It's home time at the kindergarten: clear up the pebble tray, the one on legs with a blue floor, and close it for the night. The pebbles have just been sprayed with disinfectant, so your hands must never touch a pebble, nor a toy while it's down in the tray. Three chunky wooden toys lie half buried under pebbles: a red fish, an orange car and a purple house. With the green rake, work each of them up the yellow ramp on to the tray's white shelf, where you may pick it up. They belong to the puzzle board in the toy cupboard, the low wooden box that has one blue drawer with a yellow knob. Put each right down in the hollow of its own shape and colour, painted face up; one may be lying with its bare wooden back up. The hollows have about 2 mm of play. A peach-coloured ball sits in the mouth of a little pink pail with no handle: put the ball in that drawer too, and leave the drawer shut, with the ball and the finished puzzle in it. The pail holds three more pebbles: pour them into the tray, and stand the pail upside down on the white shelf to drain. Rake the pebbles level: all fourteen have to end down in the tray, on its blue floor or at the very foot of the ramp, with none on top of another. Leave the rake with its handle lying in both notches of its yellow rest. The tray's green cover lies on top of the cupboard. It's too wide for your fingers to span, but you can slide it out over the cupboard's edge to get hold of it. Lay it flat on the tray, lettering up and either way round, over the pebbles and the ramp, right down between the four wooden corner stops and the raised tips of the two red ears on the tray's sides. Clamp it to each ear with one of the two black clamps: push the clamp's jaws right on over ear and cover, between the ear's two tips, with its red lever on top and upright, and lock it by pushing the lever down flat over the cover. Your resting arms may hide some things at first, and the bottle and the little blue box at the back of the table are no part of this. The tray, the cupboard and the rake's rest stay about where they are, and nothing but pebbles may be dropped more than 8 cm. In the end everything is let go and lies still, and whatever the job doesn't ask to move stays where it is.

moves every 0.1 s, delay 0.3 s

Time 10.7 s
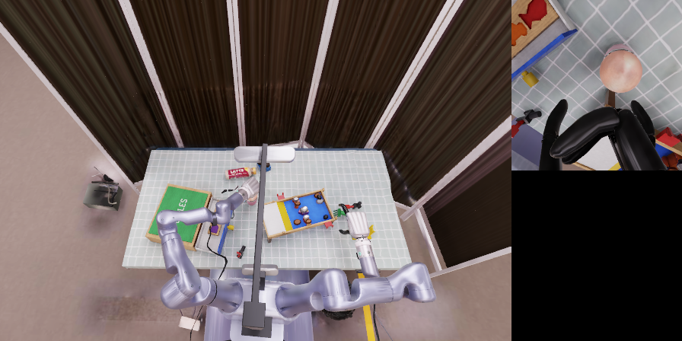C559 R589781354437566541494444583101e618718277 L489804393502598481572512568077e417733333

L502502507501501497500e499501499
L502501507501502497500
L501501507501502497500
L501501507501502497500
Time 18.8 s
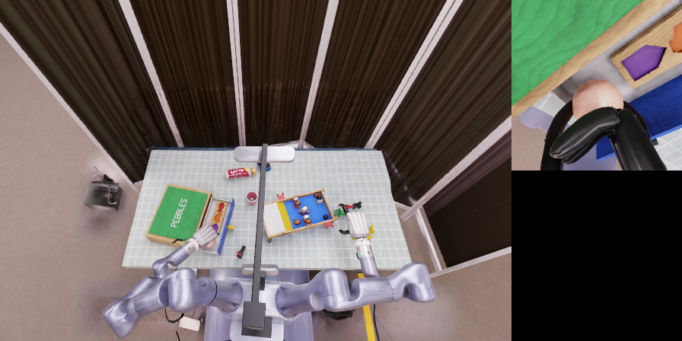C559 R589781354437566541494444583101e618718277 L440824343513598484577500564052e388742260

hold
hold
hold
L501500500500500500526
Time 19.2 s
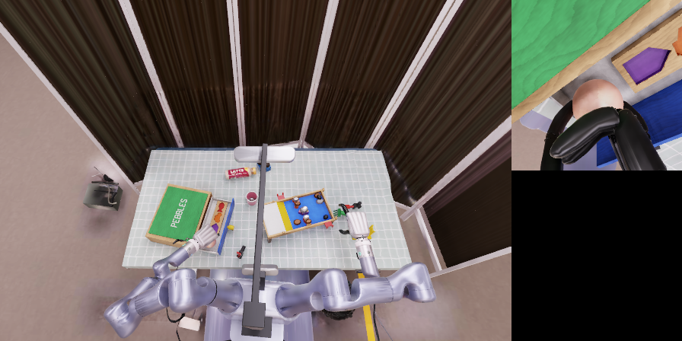C559 R589781354437566541494444583101e618718277 L440826343513598484577500564052e389743260

L501500500500500500526
L500500500500500500514
L500500500500500500505
hold
hold
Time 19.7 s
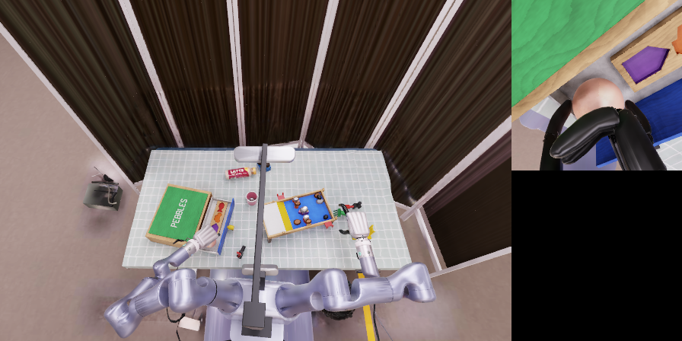C559 R589781354437566541494444583101e618718277 L440826343513598484577500564066e389743260

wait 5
R510510500494503500500 L500485500
R519520500489507499500 L500470500
R518518500489506499500 L498472500
R517518500489506500500 L496473502
R522522500487508499500 L497468503
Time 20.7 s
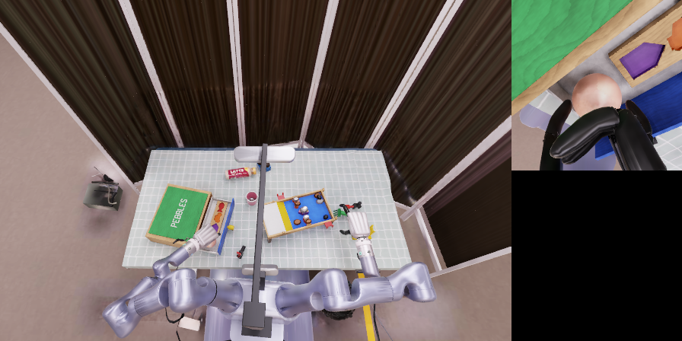C559 R592784354439568539497448585101e618717277 L441822343514598484577499564067e388741261

R518518500490506499500 L498473504499499501500
R517517501490505500494 L495476510498497501500
R520521501487507500494 L493473517497496502500
R518518500489506499500 L494477516498497502500
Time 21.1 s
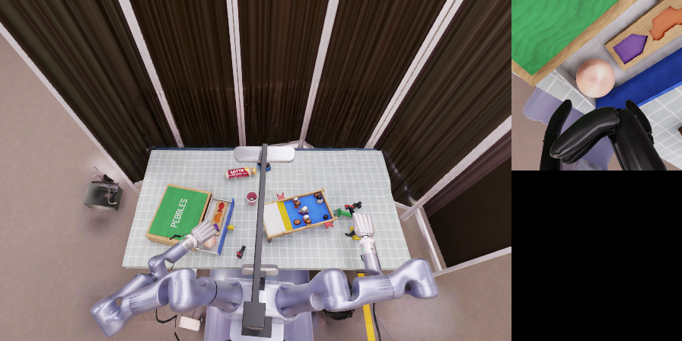C559 R600792354443575533506463593101e618713279 L441809344514598484577500564067e384730263

R515516500491505499500 L493481520498497502500
R517518501490506499500 L492481525496495502500
R519518501489507499500 L492479529497494502500
R519517501489506499500 L491481530500494502500
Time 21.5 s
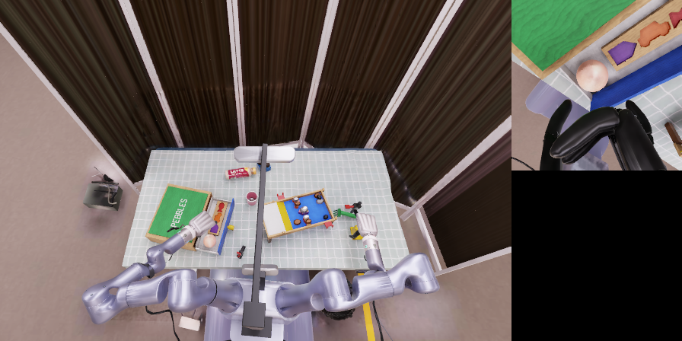C559 R607800354445579526514478596097e617710283 L439800349513597481574503568067e380720271

R519518501489506499500 L491483531502493502500
R518517501490506499500 L491485529503494501500
R510511501494504500500 L495490518502496500500
R504504501 L495492515503497501500
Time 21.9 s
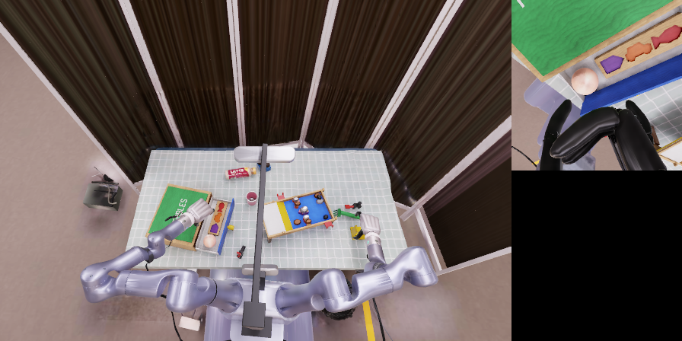C559 R614807354448583519523493597097e616708287 L437793361513597479568507573067e380711282

L496492516503497501500
L496493516503496500500e501498508
L497495512502497499500
L496496510503499502500
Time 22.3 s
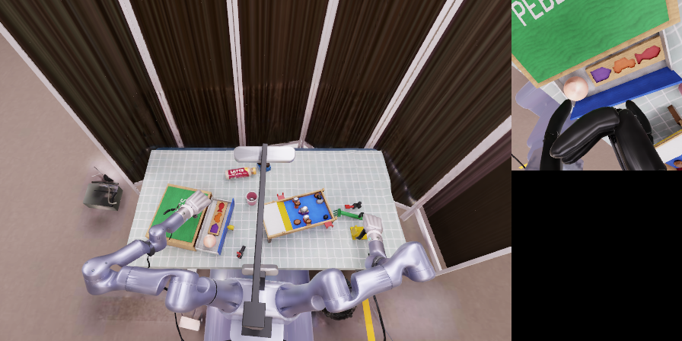C559 R618811354449585515527499596097e615707290 L434789369513598484563504577067e381709287

L497496508
L498496507501498500500
L498496507
L497496508502498500500
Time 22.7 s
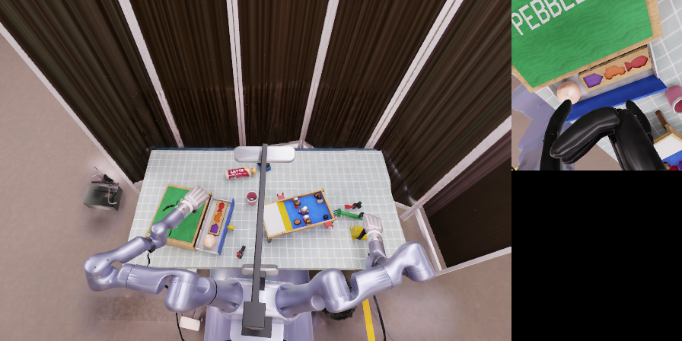C559 R618811354449585515527499596097e615707290 L433787373514598487560502580067e381709289

L498497507
L499499504
hold
hold
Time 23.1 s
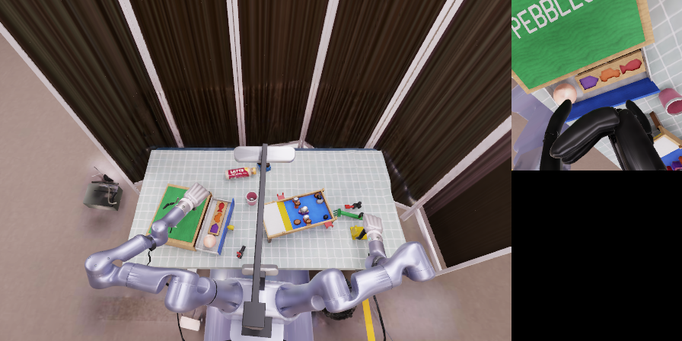C559 R618811354449585515527499596097e615707290 L433785376514598489559500581067e381709290

hold
R500503500
R500505500
R499507500
R500507500
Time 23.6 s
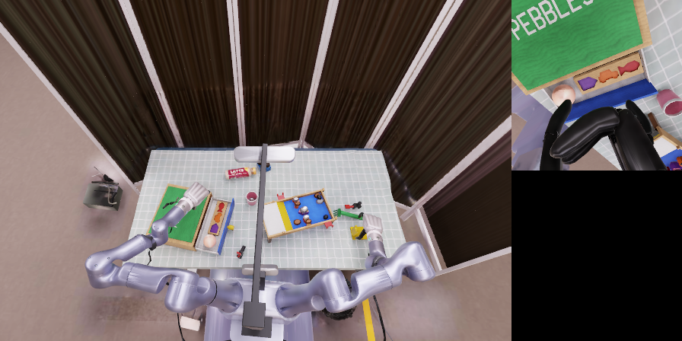C559 R618811354449585515527499596097e615708290 L433785377514599490558500581067e381710290

R500507500
R500506500
R500506499
R501507499
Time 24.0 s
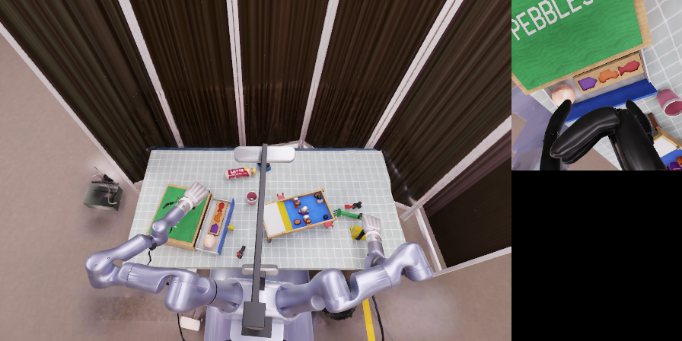C559 R618814354449584515527500596097e616710290 L433785377514599490558500581067e381710290

R501507500
R500507500
R500506500
R500506499
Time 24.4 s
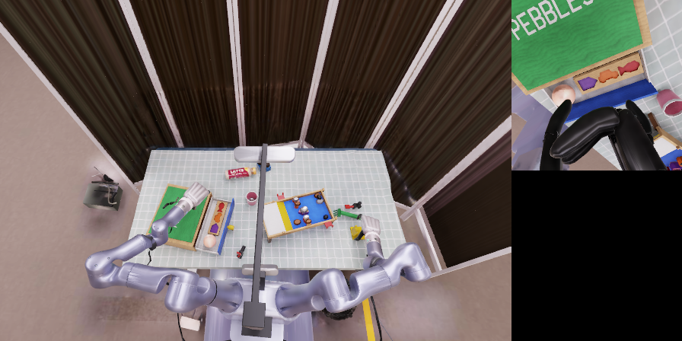C559 R618817354449585515527500596097e616713291 L433785377514598490558500581067e381710290

R500506499
R500507499
R500507500
R500507500
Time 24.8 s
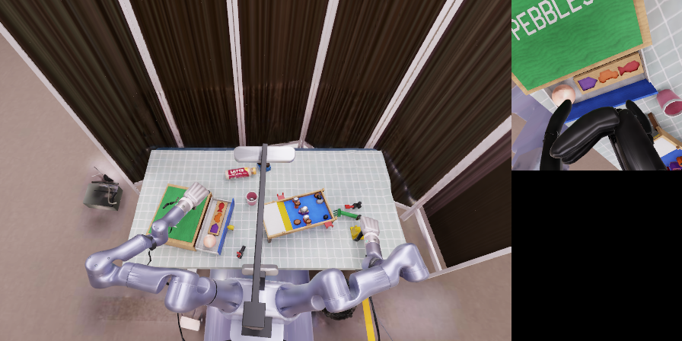C559 R618819354449585515527500596097e616715291 L433785377514598490558500581067e381710290

R500506500
R500506500
R501507500
R500507499
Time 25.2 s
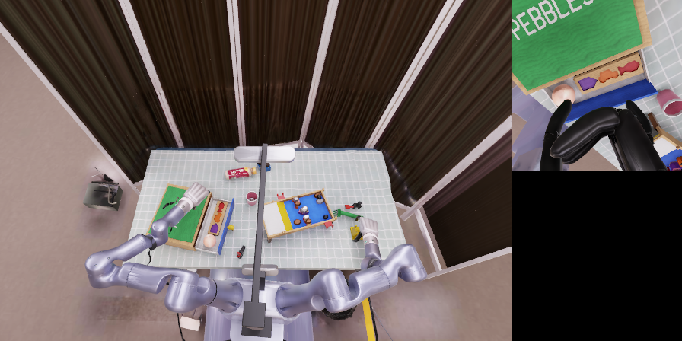C559 R618822354449585515527500596097e615718291 L433785377514598490558500581067e381710290

R500507499
R500506499
R500506500
R500507500
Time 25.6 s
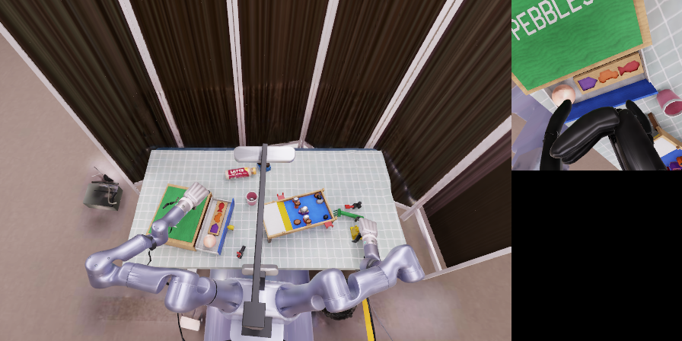C559 R618825354449585515527500596097e615721291 L433785377514598490558500581067e381710290

R500507500
R500507499
R500507499
R500507499
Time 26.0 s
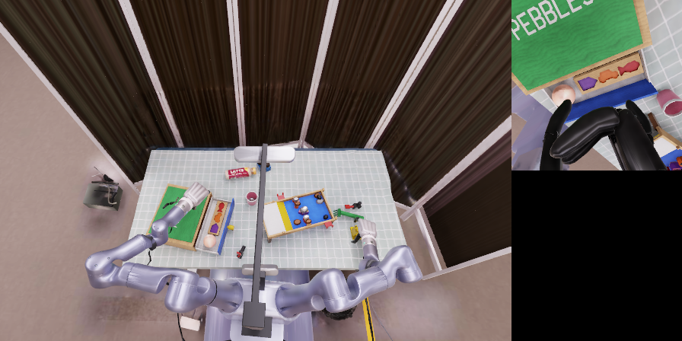C559 R618827354449585515527499596097e615724291 L433785377514598490558500581067e381710290

R500507499
R500507499
R500507499
R499507499
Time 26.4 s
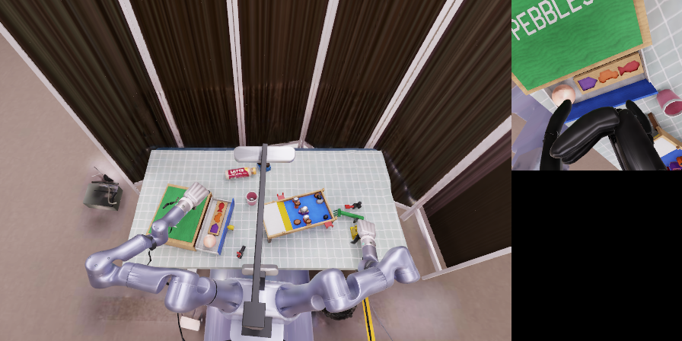C559 R618830354449585515527499596097e614726291 L433785377514598490558500581067e381710290

R499505499
R500502499
hold
hold
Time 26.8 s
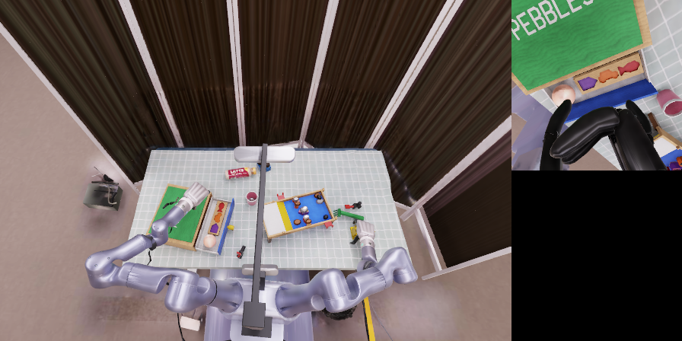C559 R618833354449585515527499596097e614729291 L433785377514598490558500581067e381710290

R500478499
R500456499
R504443502
R504442504
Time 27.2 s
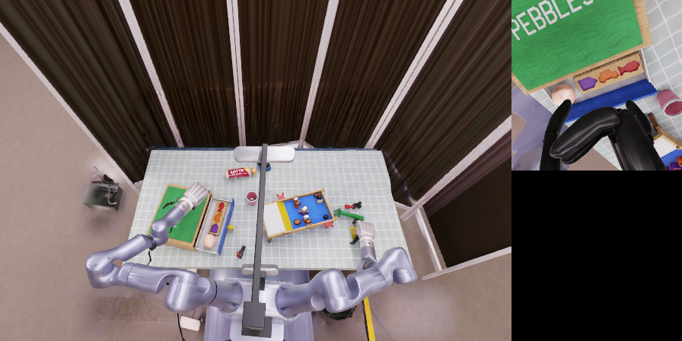C559 R617832354448584515527500596097e614727291 L433785377514598490558500581067e381710290

R506463508500494499500
R508483512500489499500
R507495510500489498500
R505498508500491498500
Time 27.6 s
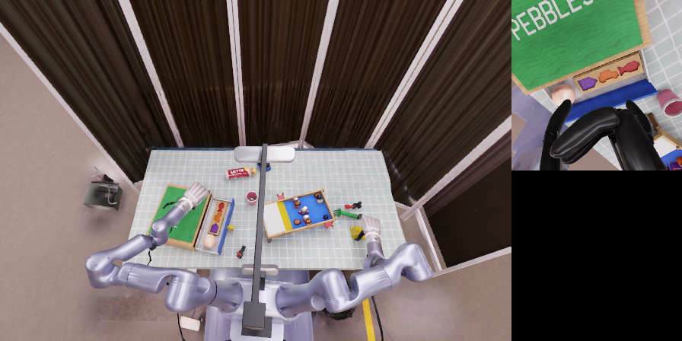C559 R618813354448584514526500597097e616710290 L433785377514598490558500581067e381710290

R504501507500492499500
R504502507500492499500
R503502506500493499500
R503502506500493499500
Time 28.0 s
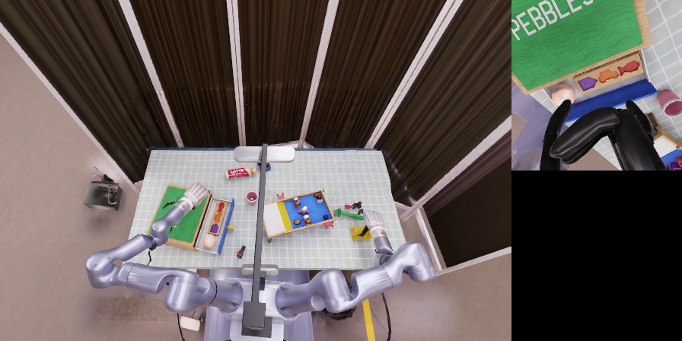C559 R620810358447584507513500599097e615707290 L433785377514598490558500581067e381710290

R502502506500493499500
R501502504500495499500
R499500502
hold
